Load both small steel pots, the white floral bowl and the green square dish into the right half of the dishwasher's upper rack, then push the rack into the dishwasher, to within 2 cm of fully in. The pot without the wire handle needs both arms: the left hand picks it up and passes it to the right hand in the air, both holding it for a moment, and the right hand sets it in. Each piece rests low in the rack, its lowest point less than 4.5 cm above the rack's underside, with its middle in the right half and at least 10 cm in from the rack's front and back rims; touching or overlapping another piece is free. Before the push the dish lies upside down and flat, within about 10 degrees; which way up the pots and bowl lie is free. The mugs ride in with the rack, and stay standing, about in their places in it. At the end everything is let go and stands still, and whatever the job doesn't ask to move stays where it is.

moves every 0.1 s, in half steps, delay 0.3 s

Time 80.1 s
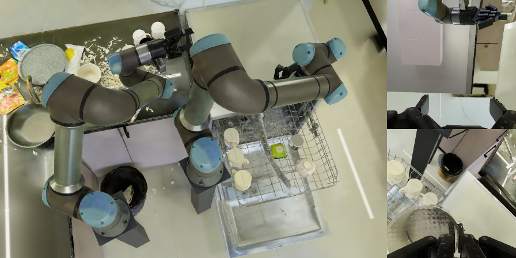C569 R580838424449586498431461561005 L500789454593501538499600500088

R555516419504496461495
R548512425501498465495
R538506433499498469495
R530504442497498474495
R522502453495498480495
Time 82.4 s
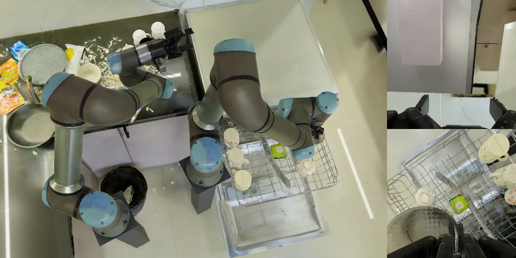C569 R616873386500600500406500535005 L500789454593501538499600500088

R482666448501462502495
R469656453501462502495
R458640457500466500495
R453624465500468500495
R449604471500472500495
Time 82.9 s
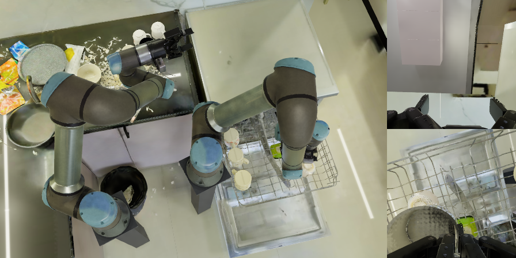C569 R618911375500600500400500505005 L500789454593501538499600500088

R453582478500476500495
R462560485500484500495
R475536491500490500495
R486516496
R495504498
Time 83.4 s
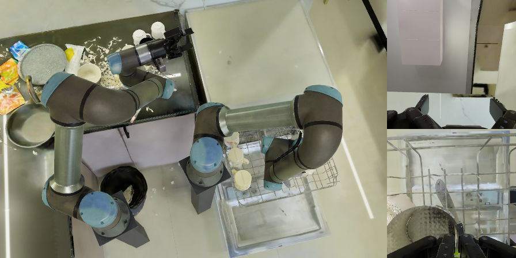C569 R608935368500600500402500482005 L500789454593501538499600500088

hold
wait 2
R500512500
R500524500
R500534500
R500534500
